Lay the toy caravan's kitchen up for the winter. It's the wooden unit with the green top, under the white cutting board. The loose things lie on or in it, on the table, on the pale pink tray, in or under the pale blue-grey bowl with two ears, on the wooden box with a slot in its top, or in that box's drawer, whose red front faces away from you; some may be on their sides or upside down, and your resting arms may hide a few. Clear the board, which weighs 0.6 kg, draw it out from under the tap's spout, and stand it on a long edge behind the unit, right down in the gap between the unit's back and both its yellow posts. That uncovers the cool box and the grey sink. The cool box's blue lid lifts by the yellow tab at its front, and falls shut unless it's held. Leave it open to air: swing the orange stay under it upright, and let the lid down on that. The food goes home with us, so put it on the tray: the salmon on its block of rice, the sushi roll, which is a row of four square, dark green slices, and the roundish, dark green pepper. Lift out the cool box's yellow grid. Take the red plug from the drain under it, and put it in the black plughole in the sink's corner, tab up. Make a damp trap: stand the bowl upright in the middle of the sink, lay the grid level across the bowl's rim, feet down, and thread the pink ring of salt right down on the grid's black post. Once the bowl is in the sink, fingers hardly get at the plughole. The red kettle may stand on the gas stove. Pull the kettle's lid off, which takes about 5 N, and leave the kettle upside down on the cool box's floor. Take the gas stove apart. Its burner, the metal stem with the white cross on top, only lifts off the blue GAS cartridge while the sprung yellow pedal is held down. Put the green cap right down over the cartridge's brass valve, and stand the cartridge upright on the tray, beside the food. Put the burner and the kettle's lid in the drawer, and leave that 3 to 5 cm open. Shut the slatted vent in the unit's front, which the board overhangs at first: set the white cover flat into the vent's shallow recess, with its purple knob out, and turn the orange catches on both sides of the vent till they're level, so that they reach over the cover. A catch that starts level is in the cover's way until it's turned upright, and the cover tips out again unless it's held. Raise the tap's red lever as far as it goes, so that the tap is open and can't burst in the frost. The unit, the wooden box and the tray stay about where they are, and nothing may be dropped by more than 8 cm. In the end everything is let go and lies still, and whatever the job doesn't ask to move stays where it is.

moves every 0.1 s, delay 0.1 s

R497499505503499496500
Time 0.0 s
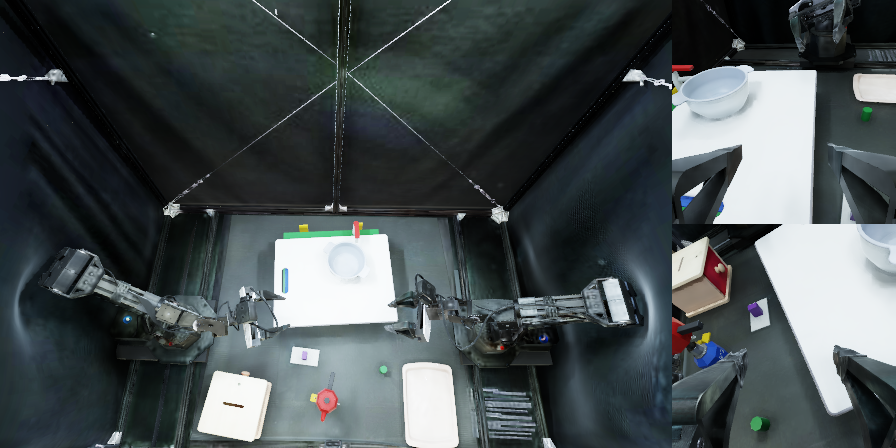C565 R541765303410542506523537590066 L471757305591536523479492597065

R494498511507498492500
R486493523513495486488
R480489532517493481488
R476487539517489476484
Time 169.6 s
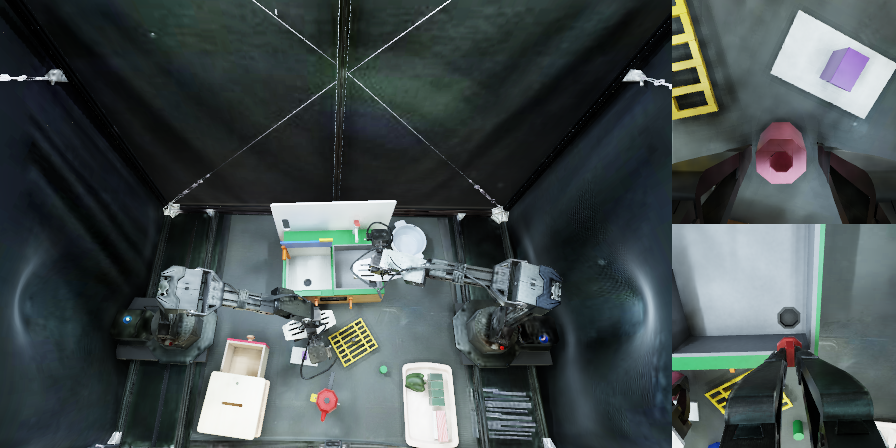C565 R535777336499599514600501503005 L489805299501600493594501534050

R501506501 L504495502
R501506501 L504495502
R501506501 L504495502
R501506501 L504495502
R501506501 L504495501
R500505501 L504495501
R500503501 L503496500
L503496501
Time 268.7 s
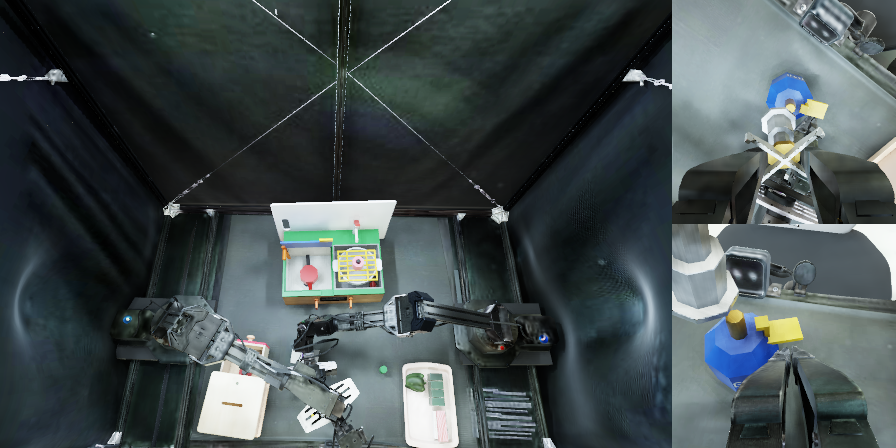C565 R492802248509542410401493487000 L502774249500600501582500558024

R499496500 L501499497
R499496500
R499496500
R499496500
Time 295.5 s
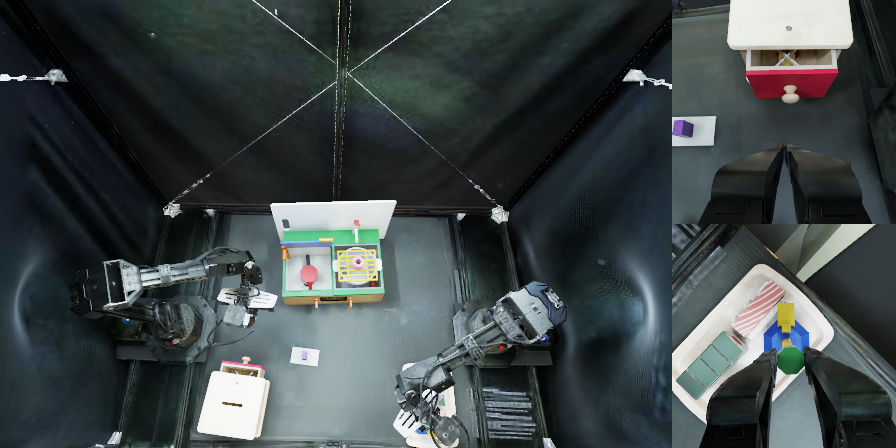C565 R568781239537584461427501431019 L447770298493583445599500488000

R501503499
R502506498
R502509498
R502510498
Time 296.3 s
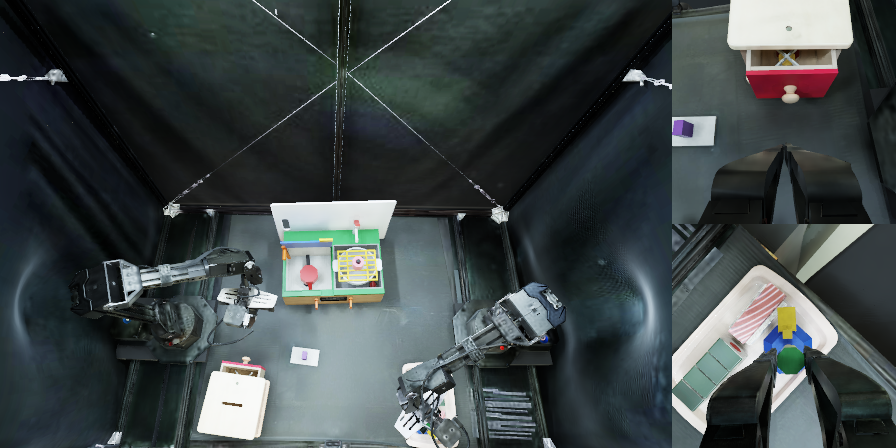C565 R569785238537584461426501433019 L447770298493583445599500488000

R502506499
R501504500
R500503500
R501503501
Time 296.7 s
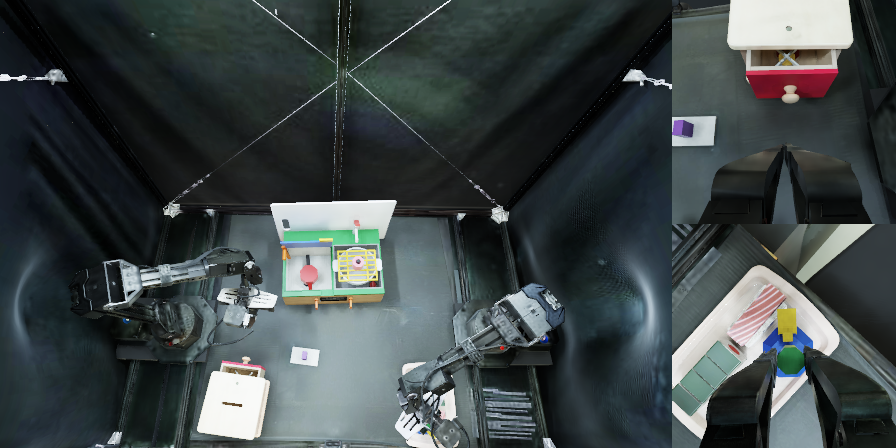C565 R570786237537584461426501433019 L447770298493583445599500488000

R500504500
R501506500
R500507500
R500507501
R500508500
R499509500
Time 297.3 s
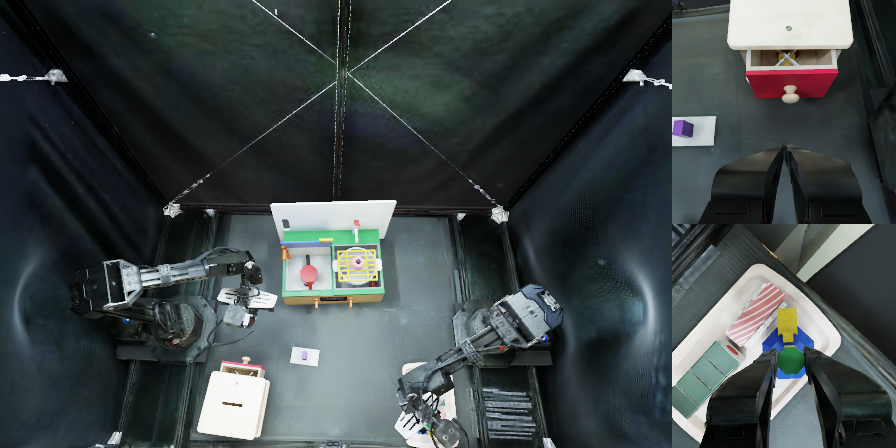C565 R570788237537584461426501432019 L447770298493583445599500488000

R499510500
R500509500
R500506500
R499504500
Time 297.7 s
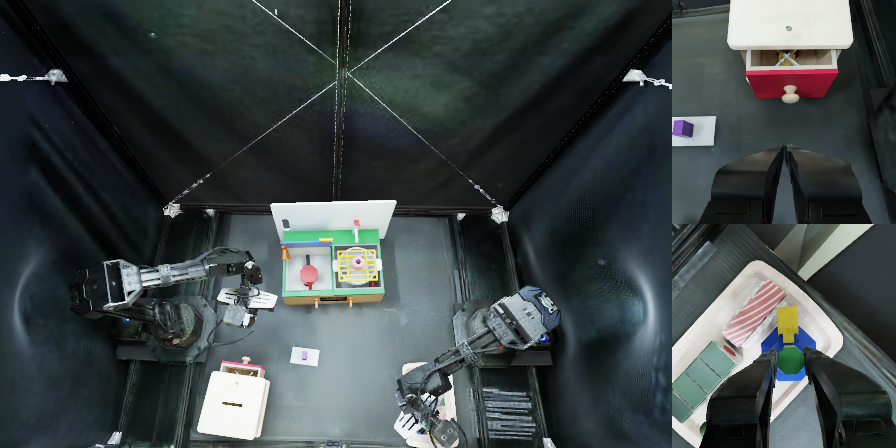C565 R570790237537584461426501432019 L447770298493583445599500488000

R499502500
R500502500
R500502500
R500502500
R500502501
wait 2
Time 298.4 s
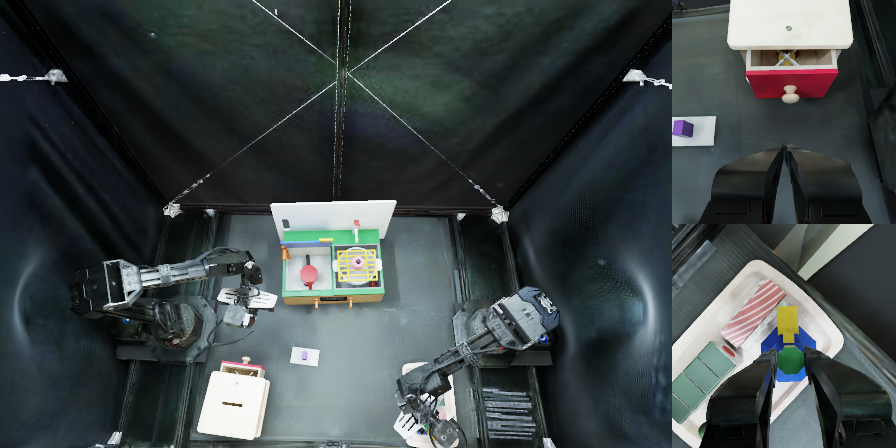C565 R570791237537584461426501432019 L447770298493583445599500488000

hold
hold
hold
hold
hold
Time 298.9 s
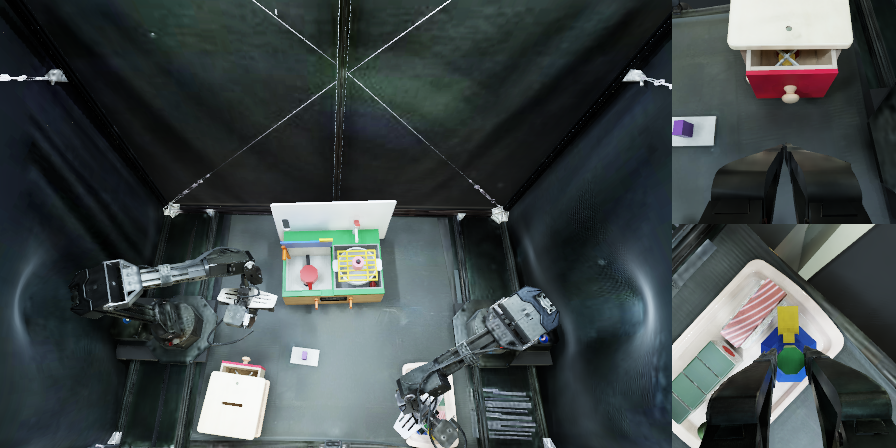C565 R570791237537584461427501432019 L447770298493583445599500488000

hold
R499503500
R500505500
R500506501
R500506501
R500504501
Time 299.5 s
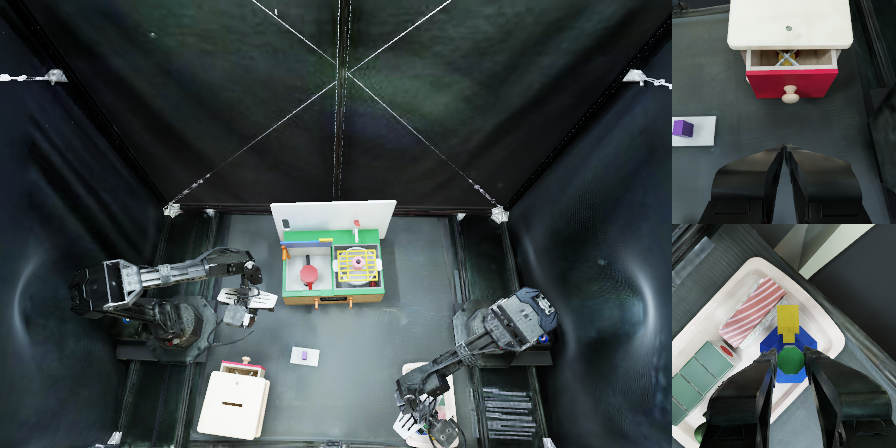C565 R570793237537584461427501432019 L447770298493583445599500488000

R500502500
R500502501500500500517
R501502501500500500517
R501502501500500500513
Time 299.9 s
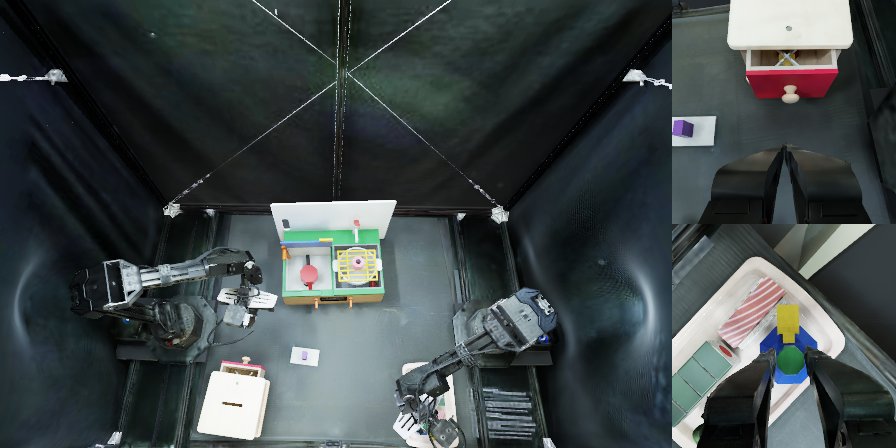C565 R570793237537584461427501431033 L447770298493583445599500488000

hold
hold
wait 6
R496492503 L499499501502495503500
R493485507 L497499502503491506500
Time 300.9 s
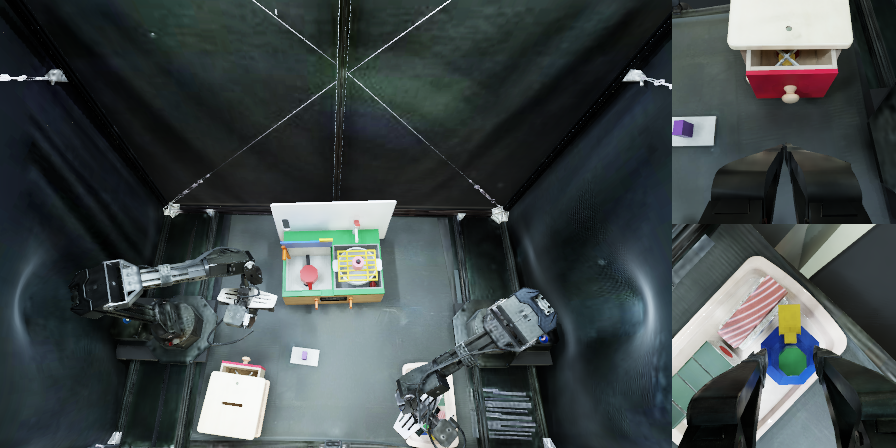C565 R570793237538584461427501431034 L447770298493583445599501488000

R483475514502506498500 L494496504508484510500
R473467519504512498500 L491495506511478513500
R468476520509523494500 L488494507514473514500
R467487518512531492500 L487494506515470515500
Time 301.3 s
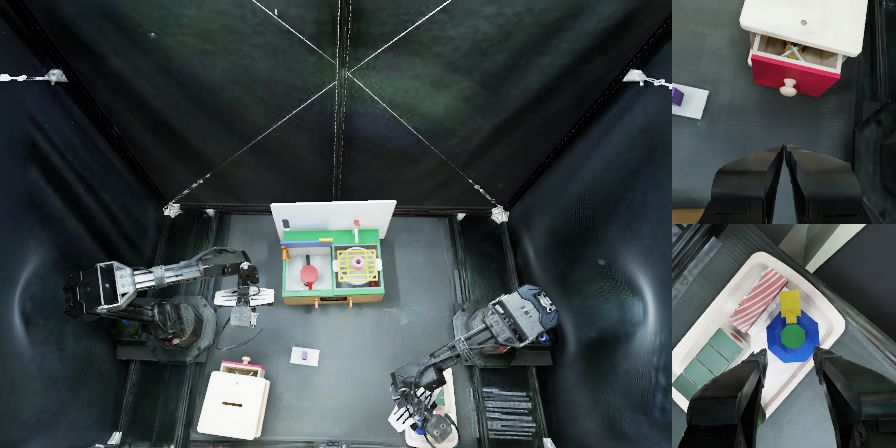C565 R565786242538584462419510442034 L445768300494588453597517518000

R466496518514535490500 L487494507516468514500
R467500517514535489500 L486494508516467513500
R466501518514536488500 L486494508515466511500
R467501517514536489500 L487494508514465510500
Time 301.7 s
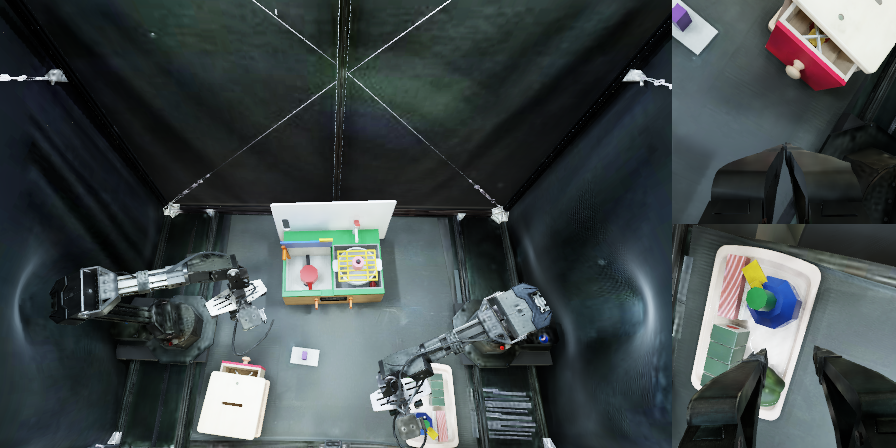C565 R556786247534586461406528479034 L441766302495594465579525556000

R466501518513536489500 L487495508514465508500
R465500518513536489500 L487495508514465506500
R465500519512536489500 L488495508513464504500
R465500519512536490500 L489495509513463502500
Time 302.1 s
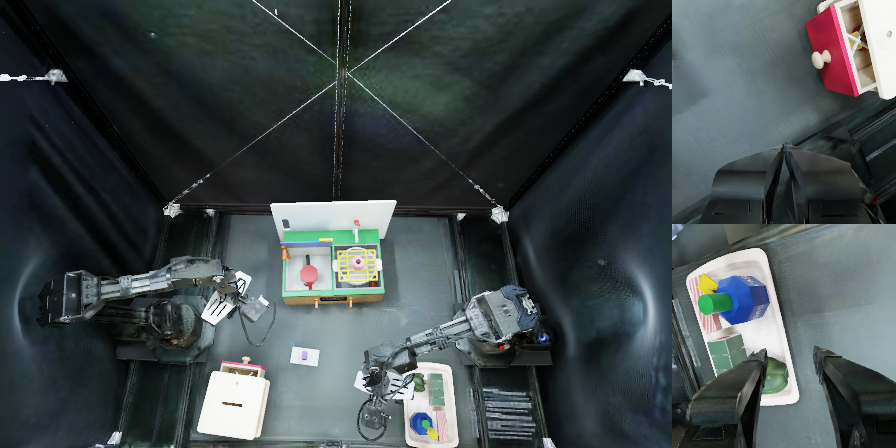C565 R546787251530588462414542528034 L437764305498598479541520589000

R465500519512537491500 L495496509512463503500
R464500519512537491500 L500497509512463503500
R464500519511537491500 L509499508511463504500
R464499520511537491500 L516500508511463504500
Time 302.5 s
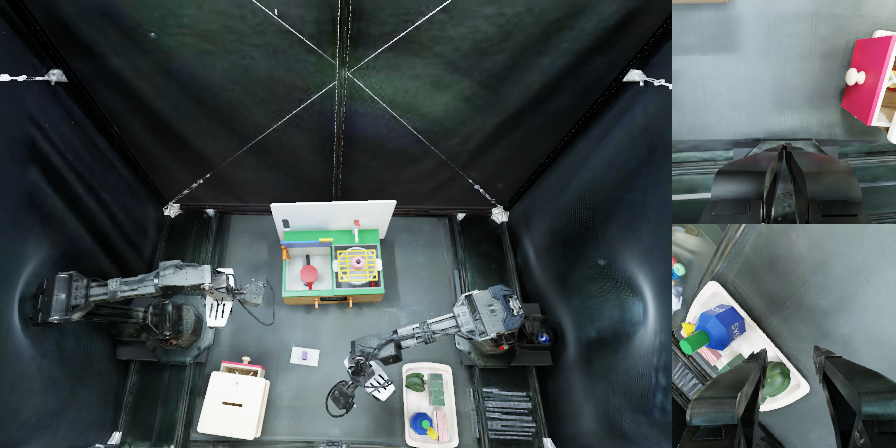C565 R534788257525590463448544573034 L435763308500600493485507599000

R464499520511537491500 L521499508511463502500
R464499520511537491500 L522498509512463501500
R464499521510537492500 L522498509512464499500
R464498521510537493500 L522498508512464497500
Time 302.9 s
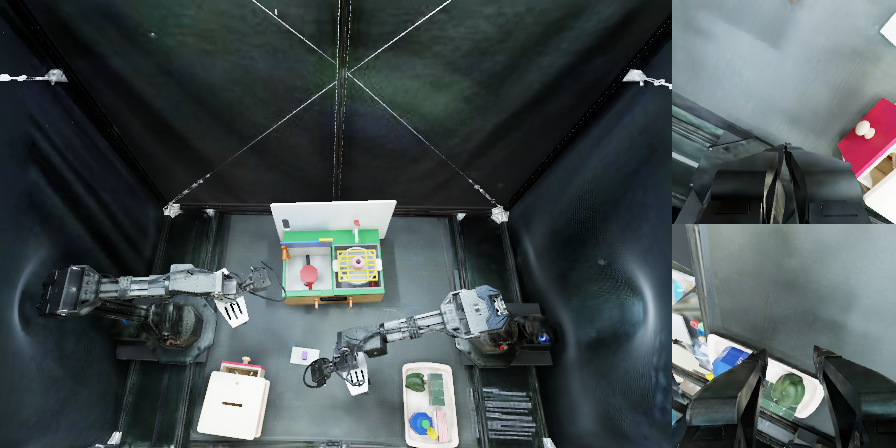C565 R524790262522591465489538592034 L439764311496600502444496583000

R464498521510538493500 L523498508513463495500
R463498522509538493500 L523498509513463494500
R463497522509538494500 L523497509513464492500
R463497523509539494500 L523497508512465491500
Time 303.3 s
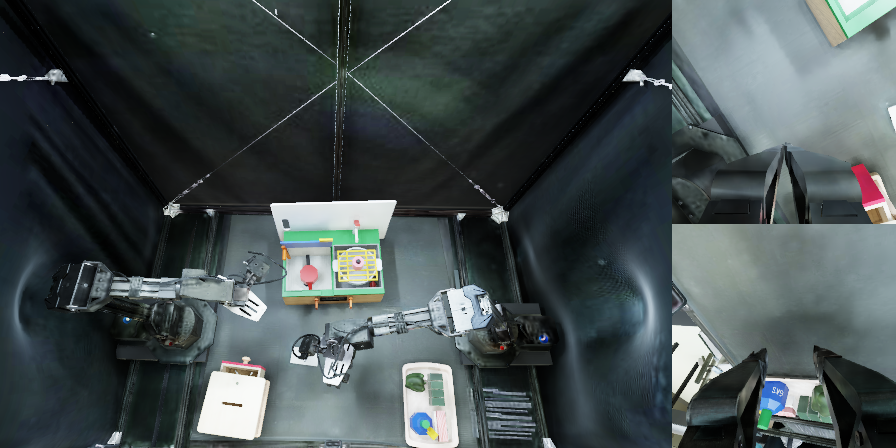C565 R513791268517593468538524589034 L444764313495599514411490545000

R463497522508539495500 L522496508512468490500
R463497523508539495500 L520497507511471490500
R463497523507539496505 L516497506508480491500
R463496524507539496505 L513497505506487493500
